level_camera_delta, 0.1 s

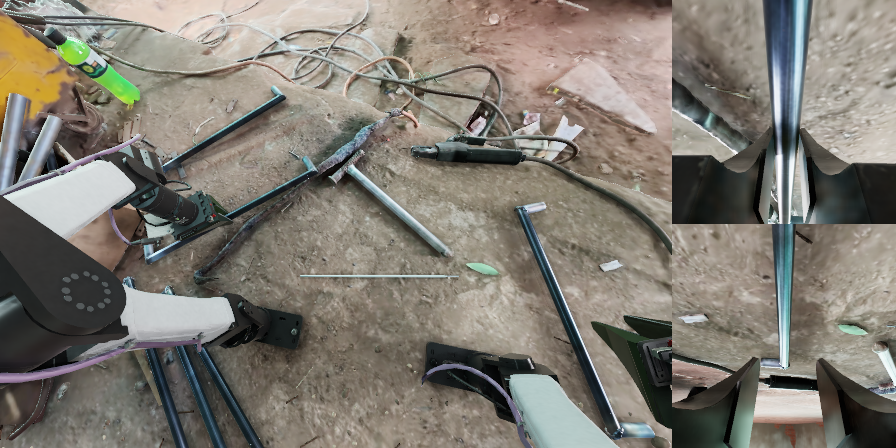R 384 433 -45, -5 98 20, -99 -1 -17, 46. L -342 529 190, 1 100 0, -44 1 90, 19. Camera 551, -11 95 30, 99 11 0

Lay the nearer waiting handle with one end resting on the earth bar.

R500500500500500500499 L501501500499500499481
